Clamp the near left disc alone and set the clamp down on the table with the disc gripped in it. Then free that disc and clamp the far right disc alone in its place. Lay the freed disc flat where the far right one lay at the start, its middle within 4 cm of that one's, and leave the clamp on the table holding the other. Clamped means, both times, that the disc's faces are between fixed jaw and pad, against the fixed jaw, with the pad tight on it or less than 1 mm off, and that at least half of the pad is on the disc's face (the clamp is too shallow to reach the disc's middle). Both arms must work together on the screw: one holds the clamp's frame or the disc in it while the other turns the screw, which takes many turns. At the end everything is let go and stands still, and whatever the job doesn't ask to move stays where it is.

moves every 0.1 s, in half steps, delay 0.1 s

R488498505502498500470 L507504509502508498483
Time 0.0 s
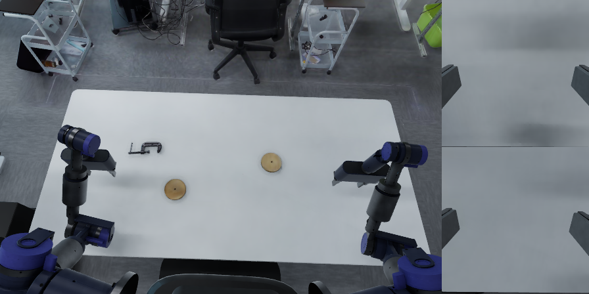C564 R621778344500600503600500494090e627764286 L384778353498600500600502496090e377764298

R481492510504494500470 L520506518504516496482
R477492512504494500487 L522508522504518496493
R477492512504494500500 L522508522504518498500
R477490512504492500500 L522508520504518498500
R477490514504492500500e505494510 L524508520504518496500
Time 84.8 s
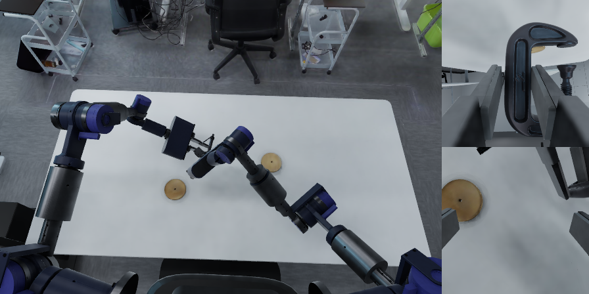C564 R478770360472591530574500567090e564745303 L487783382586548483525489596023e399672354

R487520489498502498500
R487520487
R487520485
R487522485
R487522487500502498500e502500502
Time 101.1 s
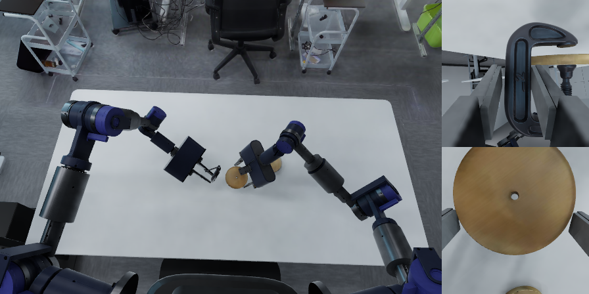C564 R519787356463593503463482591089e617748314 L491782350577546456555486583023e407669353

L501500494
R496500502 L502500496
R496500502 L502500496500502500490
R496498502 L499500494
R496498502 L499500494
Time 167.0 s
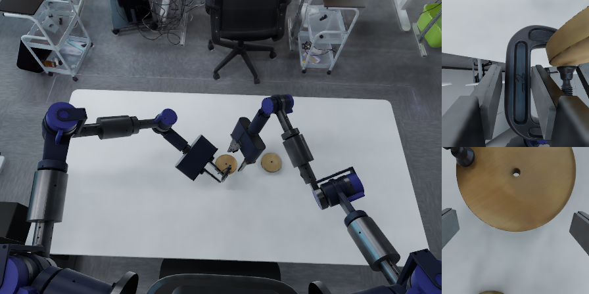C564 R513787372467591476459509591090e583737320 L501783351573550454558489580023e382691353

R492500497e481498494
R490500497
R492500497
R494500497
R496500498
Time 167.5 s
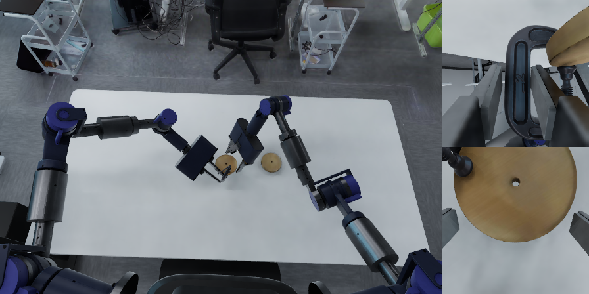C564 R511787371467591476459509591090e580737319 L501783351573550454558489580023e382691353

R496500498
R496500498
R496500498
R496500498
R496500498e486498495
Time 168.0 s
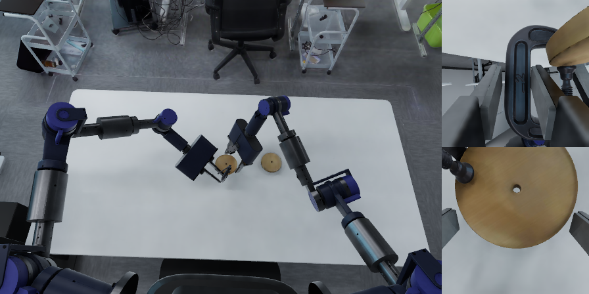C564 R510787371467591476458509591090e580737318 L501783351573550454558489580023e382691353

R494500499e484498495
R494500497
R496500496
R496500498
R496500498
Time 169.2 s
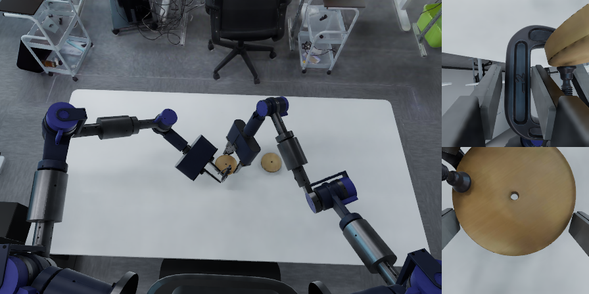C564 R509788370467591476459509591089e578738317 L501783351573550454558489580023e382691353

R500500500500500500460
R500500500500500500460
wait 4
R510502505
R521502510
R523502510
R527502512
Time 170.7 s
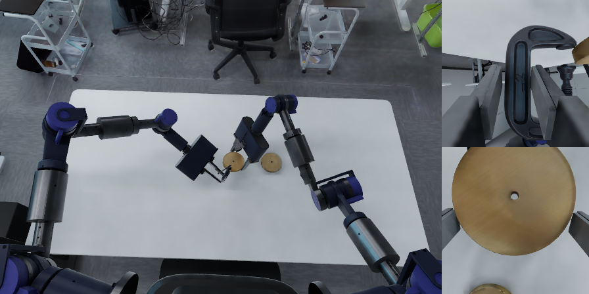C564 R517788374467591476458509590089e582738319 L501783351573550454558489580023e382691353

R520516500502504500490e505520484
R518522496504506500490
R518524494504506500490
R518524494504506500490
R518524496504506500490
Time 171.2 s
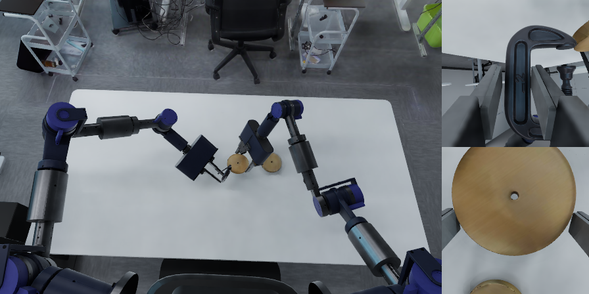C564 R522793374467592480461506592089e585743315 L501783351573550454558489580023e382691353

R512516497
R512516497502504498490
R516518497504504498490
R516520495504504500490
R514518497504504500490
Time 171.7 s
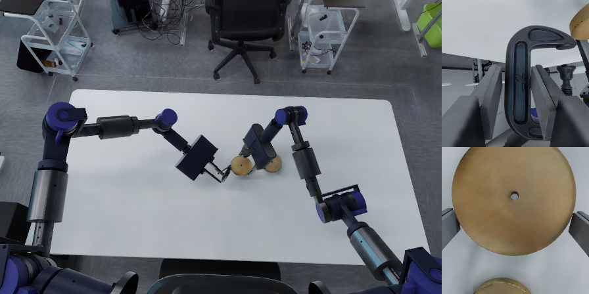C564 R526797373467593484465504594089e588748311 L501783351573550454558489580023e382691353

R514518497502504500490
R512516497502504500490
R510514497
R510512497502502500490
R508510497502504500490
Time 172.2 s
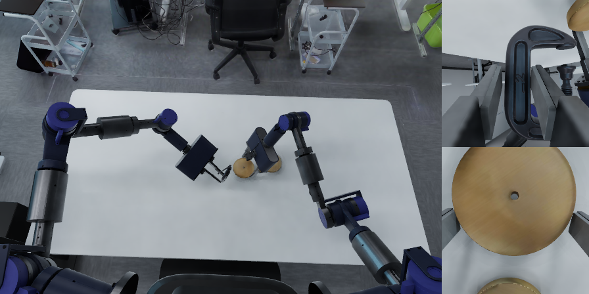C564 R529801372466593487468502595089e591752307 L501783351573550454558489580023e382691353

R506510497
R506510499
R504508500502502500490
R502508500
R502508500
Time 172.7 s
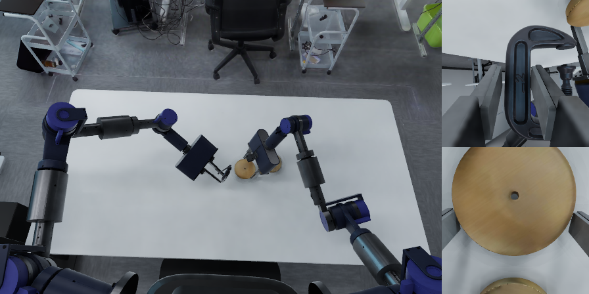C564 R530804372466593489470500595089e592754305 L501783351573550454558489580023e382691353

R504506500
R502506500
R502508500
R502506500
R500506500
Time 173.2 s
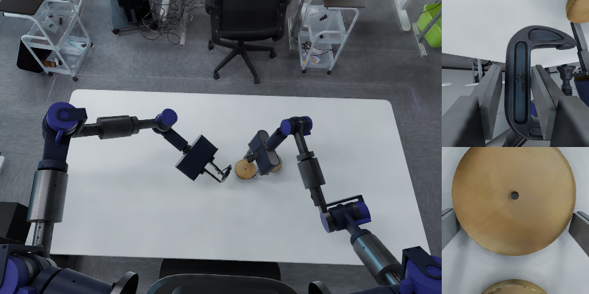C564 R530805372466593489471500596089e593754305 L501783351573550454558489580023e382691353

R500504500
R500504500
R500506500
R500506500
R500506498
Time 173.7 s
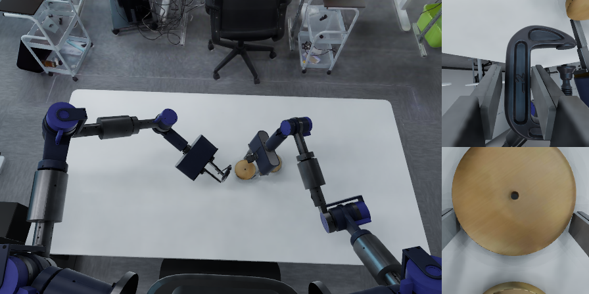C564 R531806372466593489471500596089e593755304 L501783351573550454558489580023e382691353

R500504500
R500506500
R500506500
R500504500
hold
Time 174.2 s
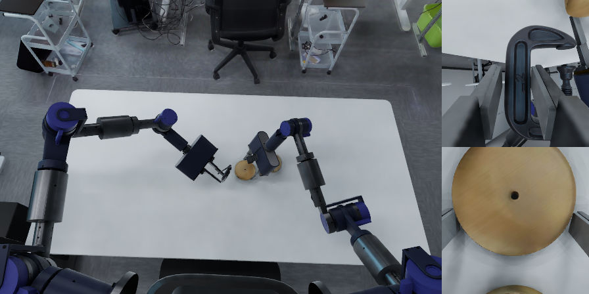C564 R531808372466593489471500596089e593755304 L501783351573550454558489580023e382691353

hold
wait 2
R506500501500500500514
R510498503
R510492503
R510488503
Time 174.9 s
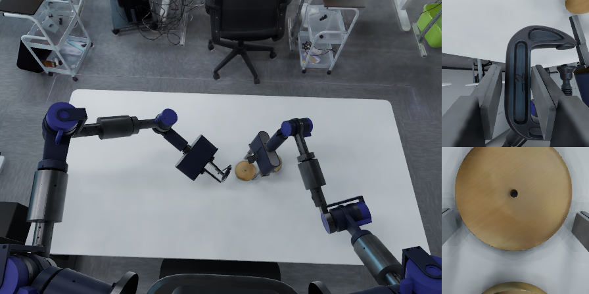C564 R532808372466594489471500596093e593755304 L501783351573550454558489580023e382691353

R508484503
R504480502
R504478502
R508480503
R514486505
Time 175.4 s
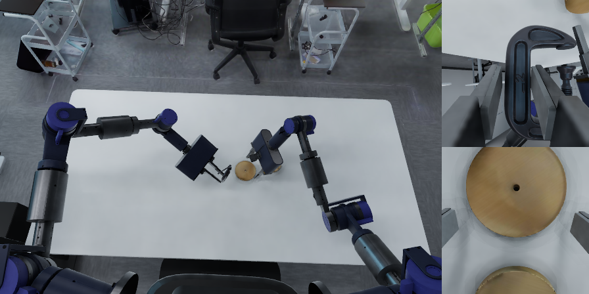C564 R534804373466594489470500595092e595754305 L501783351573550454558489580023e382691353

R519490506
R523494508
R527498508
R529500508
R529500508
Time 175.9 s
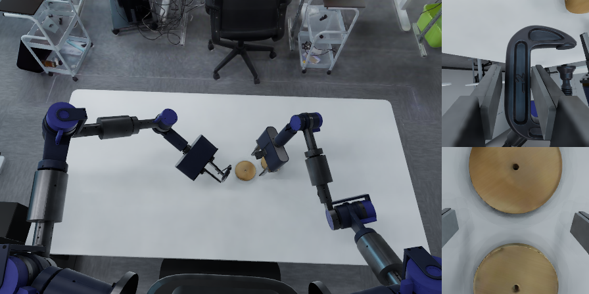C564 R540801375466594489471500596092e598754307 L501783351573550454558489580023e382691353

R527500510
R527500510
R523498506
R523500506
R527500508
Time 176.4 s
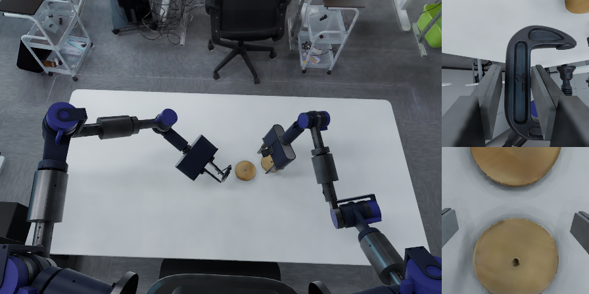C564 R546801377466594490470500596092e601753307 L501783351573550454558489580023e382691353

R529500510
R527500508
R525498508
R525498508
R523500506
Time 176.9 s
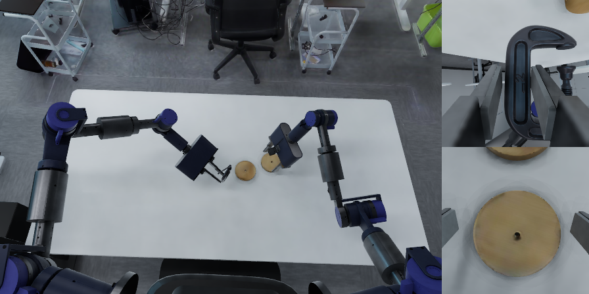C564 R553801379466594490470500596092e605753308 L501783351573550454558489580023e382691353

R512500503
R512500503
R514500505
R516500505
R514500505
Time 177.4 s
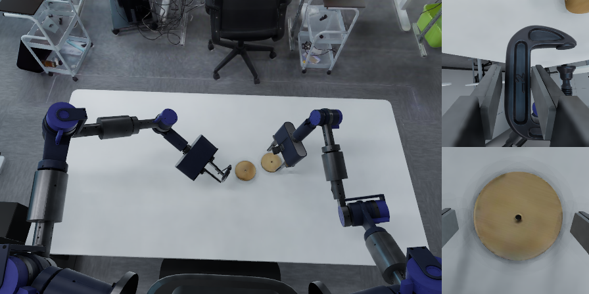C564 R557801380466594490471500596092e607753309 L501783351573550454558489580023e382691353

R512500505
R510500503
R510498503
R510498503
R508500503
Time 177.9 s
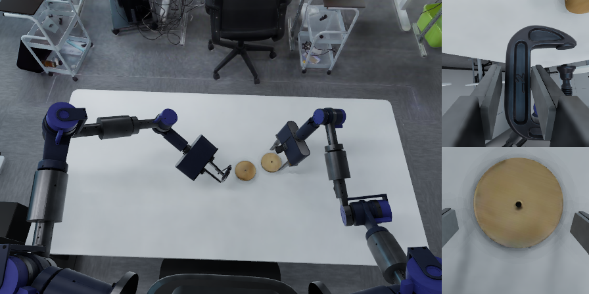C564 R560801381466594490471500596092e609752309 L501783351573550454558489580023e382691353

R508500503
R506500501
R506500501
R506500501
R506498501
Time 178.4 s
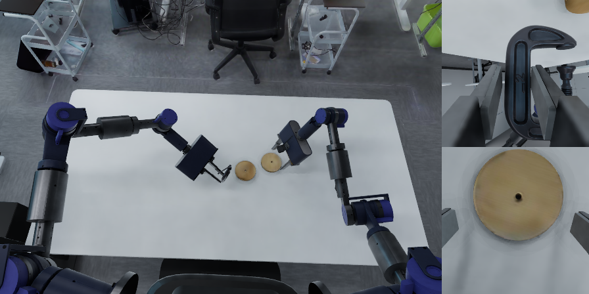C564 R562801381466594490471500596092e610752309 L501783351573550454558489580023e382691353

R504498502
R504500502
R504500502
R504500502
R504500502
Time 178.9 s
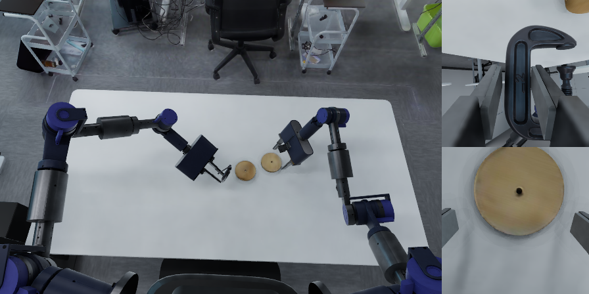C564 R563801382466594489471500596092e611752310 L501783351573550454558489580023e382691353

R506500501
R506500501
R504500502
R504500502
hold
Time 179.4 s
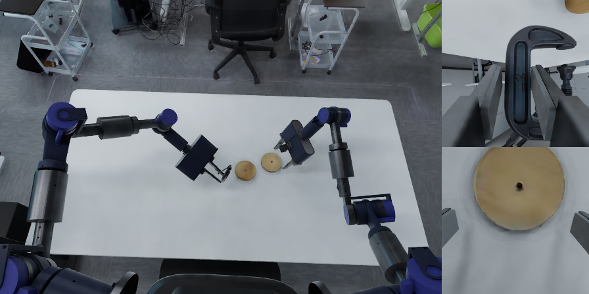C564 R564801382466594489471500596092e611752310 L501783351573550454558489580023e382691353

hold
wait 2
R502506504
R506514505
R506520505
R504520504
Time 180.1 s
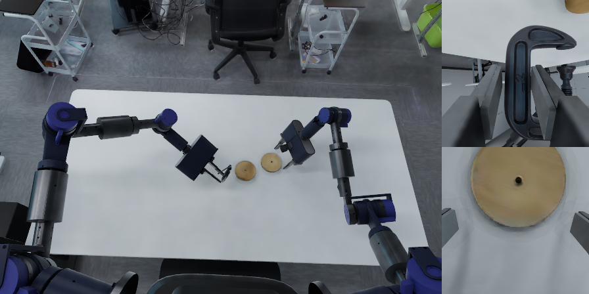C564 R565803383466593489470500596092e612751310 L501783351573550454558489580023e382691353

R502518502
R502512502
R500510500
R500512500
R496512498
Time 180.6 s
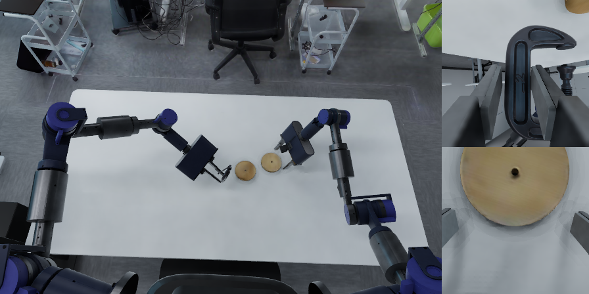C564 R565806384466593490471500596092e612752310 L501783351573550454558489580023e382691353

R492510497
R494506497
R494504497
R492502497
R492500499
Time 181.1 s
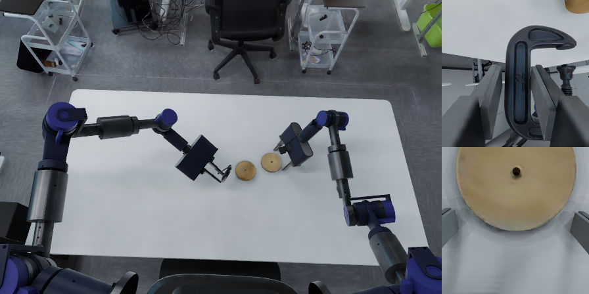C564 R565808383466594489470500596092e612752309 L501783351573550454558489580023e382691353

R494500499
R494502499
R494502499
R494500497
R494500497
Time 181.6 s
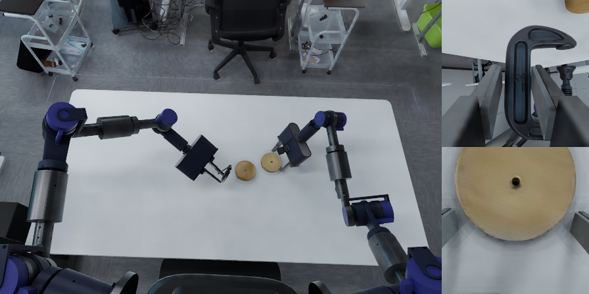C564 R563809383466594489470500596092e611752309 L501783351573550454558489580023e382691353

R496500498
R496500498
R496500498
R496502498
R496502498
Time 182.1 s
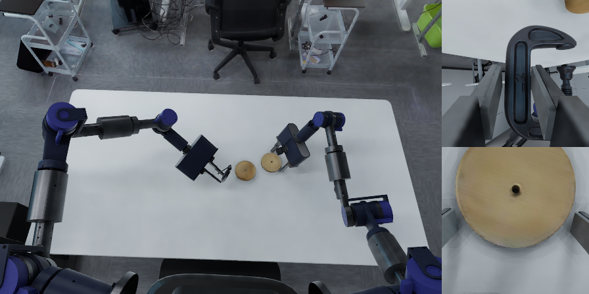C564 R562809382466594489470500596092e610753308 L501783351573550454558489580023e382691353

R494500499
R496500498
R496500498
R496500498
R496500498
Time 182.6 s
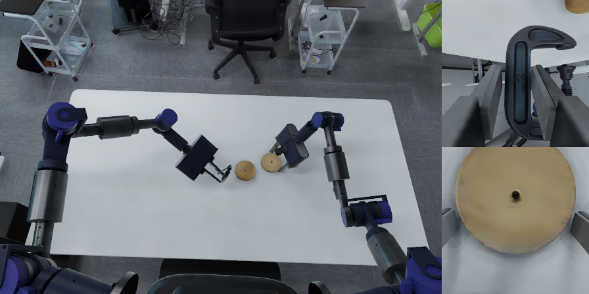C564 R560809382466594489470500596092e609753308 L501783351573550454558489580023e382691353

hold
hold
hold
hold
R500500500500500500460
R500500500500500500460
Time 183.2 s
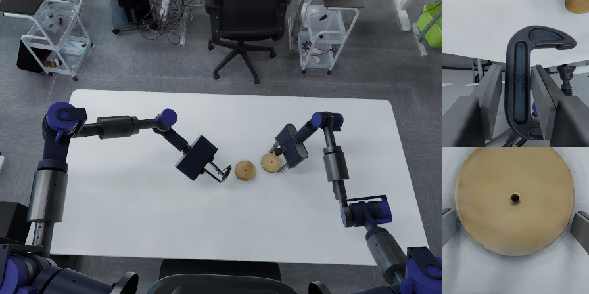C564 R560809382466594489470500596091e609753308 L501783351573550454558489580023e382691353

R500500500500500500460
R500500500500500500460
R500500500500500500460
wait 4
R498490498
R496478496
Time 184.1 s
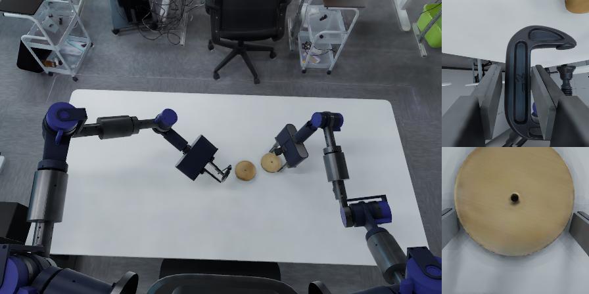C564 R560808382466594490471500596089e609753308 L501783351573550454558489580023e382691353

R496474496
R493474493
R491474491
R494484495
R491488491502498502490
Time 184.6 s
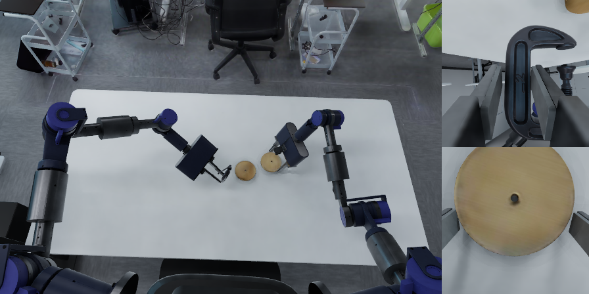C564 R558802380467594489470500596089e608753308 L501783351573550454558489580023e382691353

R487486485
R489490489502500500490
R489492489504498500490
R485490483
R482490479502498502490
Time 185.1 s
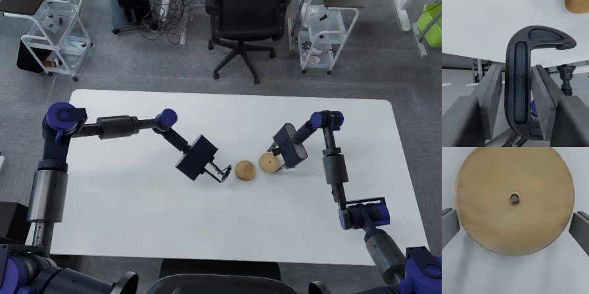C564 R555799377466594492469497595089e608754306 L501783351573550454558489580023e382691353

R482490479504496502490
R482490479
R482490481502498502490
R482490481504498502490
R482490479504498502490
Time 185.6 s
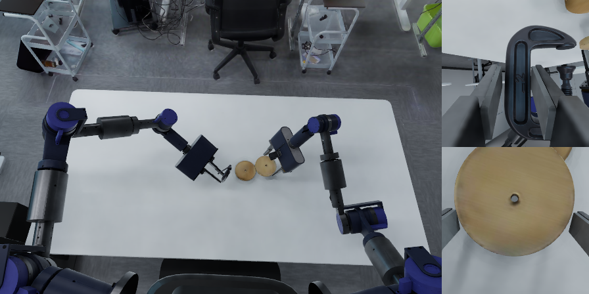C564 R551796372465593494467494594089e606757303 L501783351573550454558489580023e382691353

R480490480502496502490
R480490482502496502490
R482490481504498502490
R484490481
R482490479502498502490
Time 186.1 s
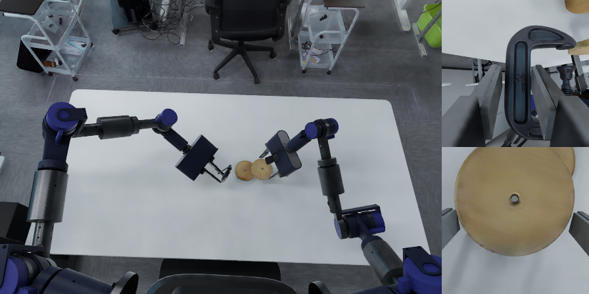C564 R546794367464593496465491593089e605759300 L501783351573550454558489580023e382691353

R480490480504496502490
R482490479
R482490481504498502490
R482490481504496502490
R482490479
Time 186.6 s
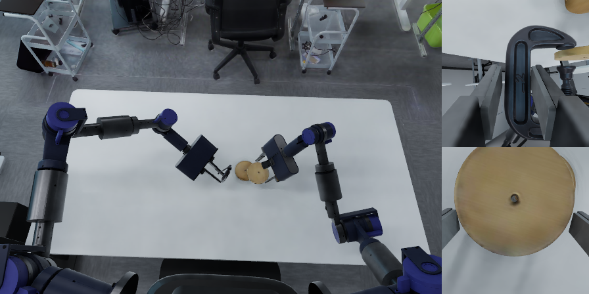C564 R541791362463593498463487592089e603761297 L501783351573550454558489580023e382691353

R481490484502498502490
R481492488
R483492489502498500490
R487492491
R488496497
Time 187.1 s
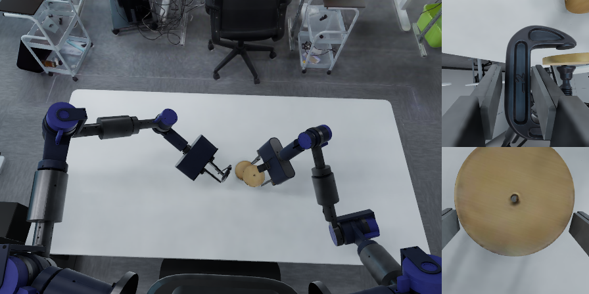C564 R537789359462593499461485591089e601762295 L501783351573550454558489580023e382691353

R486496501502498502490
R486496501
R486496501
R488496501
R492498501
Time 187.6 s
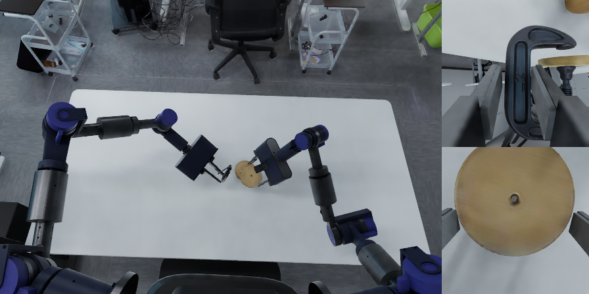C564 R533788358462592499460484590089e599762295 L501783351573550454558489580023e382691353

R494500503
R492498505
R492498505
R492498503
R494500503
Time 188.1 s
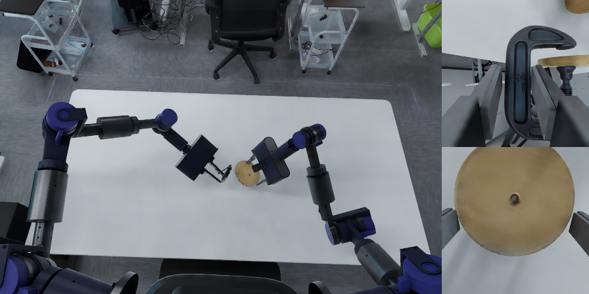C564 R532787359462592499460484590089e598761296 L501783351573550454558489580023e382691353

R494500503
R496500502
R496498502
R496498502
R494498503
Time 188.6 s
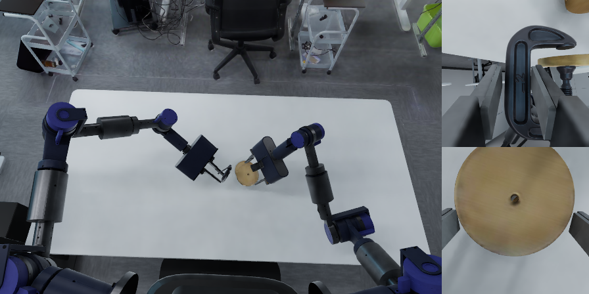C564 R530787359462592499460484590089e597761296 L501783351573550454558489580023e382691353

R494500503
R496500502
R496498502
R494498503
R494500503
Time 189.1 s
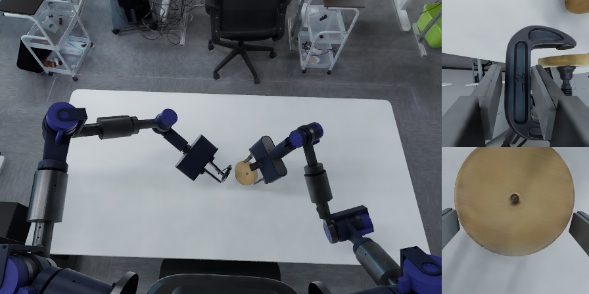C564 R529787360462592499460484590089e596760297 L501783351573550454558489580023e382691353

R496500502
hold
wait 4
R496498502
R494498503
R494500503
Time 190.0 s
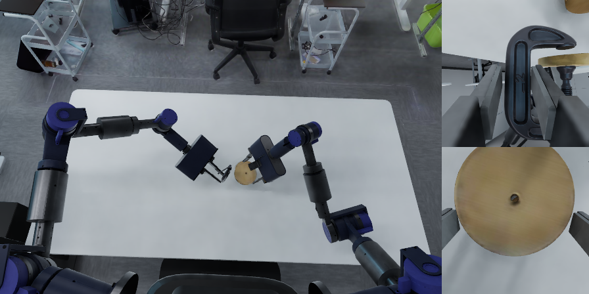C564 R528787361462592499460484590089e595760297 L501783351573550454558489580023e382691353

R494500503
R496500502
R496498502
R496498502
R496500502
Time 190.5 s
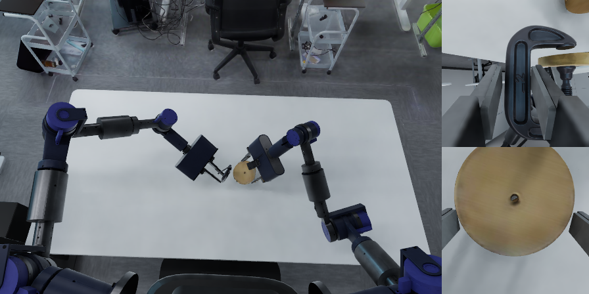C564 R527787361462592499460484590089e594759298 L501783351573550454558489580023e382691353

R496500502
R496500502
R496498502
R496500502
R494500503
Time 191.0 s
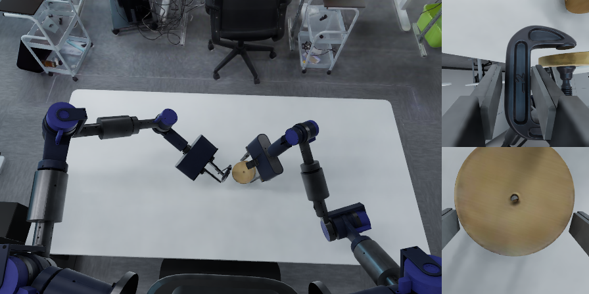C564 R526787362462592499460484590089e594759298 L501783351573550454558489580023e382691353

R496498500
R498498500
hold
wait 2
R496500502
R492500505
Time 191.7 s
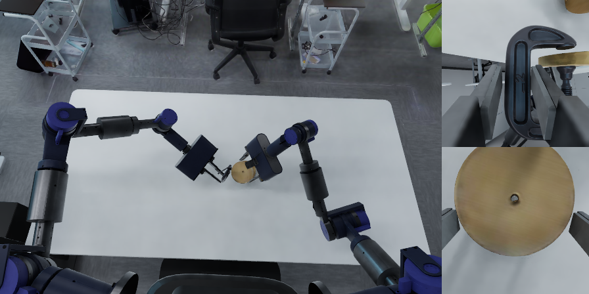C564 R525787362462592499460484590089e593759299 L501783351573550454558489580023e382691353

R492500505
R492500505
R490500503
R490498503
R492498505
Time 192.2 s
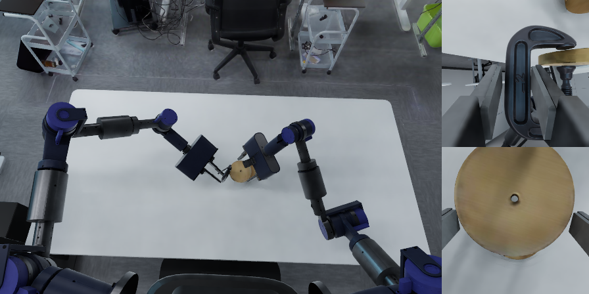C564 R523786363462592499460484590089e592758300 L501783351573550454558489580023e382691353

R492498505
R487498507
R481498510
R481498510
R481498508
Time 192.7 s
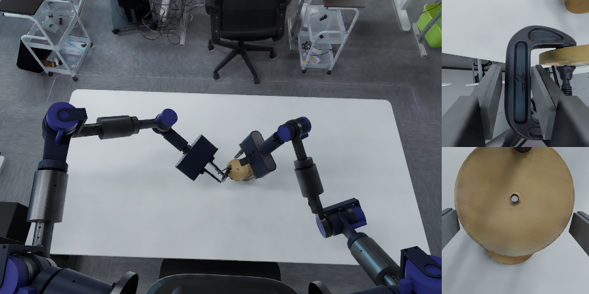C564 R520786365462592499460484590089e589756301 L501783351573550454558489580023e382691353

R486498505
R488498505
R487498507
R485498507
R490498505
